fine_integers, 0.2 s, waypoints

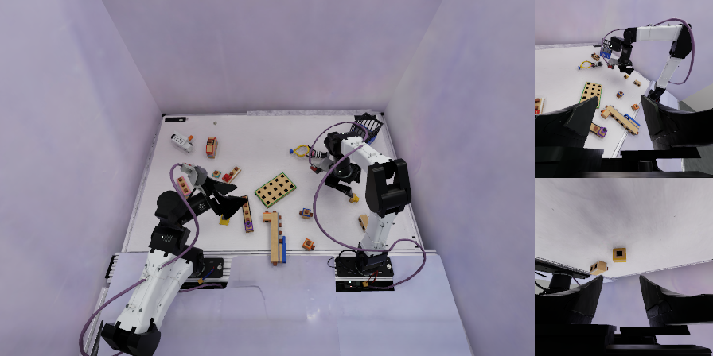R 290 -298 80, -14 -26 -96, 84 -54 2, 73. L 171 131 278, 55 -84 3, -76 -48 43, 82. Camera -178 27 953, 51 1 -86, 0 -100 -2
29022,-29804,7964,25961,14171,-3695,7273,17118,13092,27826,16409,-4652,13250,8220

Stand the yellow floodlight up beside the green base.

28374,-30391,7614,25425,14659,-4518,7182,17118,13093,27830,16408,-4653,13251,8220
